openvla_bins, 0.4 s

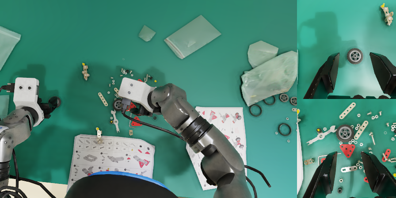R -40 13 708, -56 11 82, 25 -92 29, 38. L -283 0 694, 3 -38 92, 100 4 -1, 49. Camera 723, 0 -28 -96

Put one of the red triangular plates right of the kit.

120 130 139 128 131 133 122 128 128 128 128 128 128 152
